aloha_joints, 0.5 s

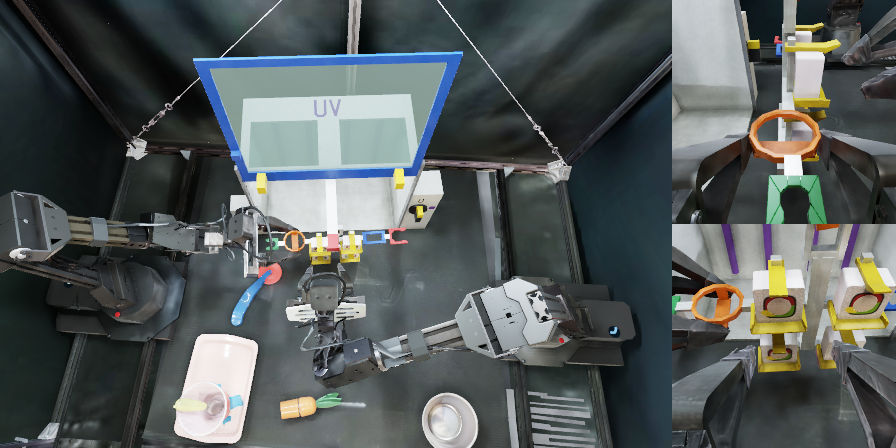R joints 18 35 -14 112 -95 -66, 50 26 185, 95 8 -32, 10 -99 3, 51. L joints 28 -8 64 28 -44 -14, 115 99 161, 13 -96 -26, -99 -12 -4, 45. Camera -192 -4 1000, 39 2 -92, 6 -100 1
[0.482, -0.145, 1.117, 0.494, -0.761, -0.243, 0.72, 0.309, 0.619, -0.238, 1.952, -1.665, -1.159, 0.82]

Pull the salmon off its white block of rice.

[0.482, -0.145, 1.117, 0.494, -0.760, -0.243, 0.00, 0.411, 0.691, -0.360, 2.122, -1.768, -1.092, 0.95]
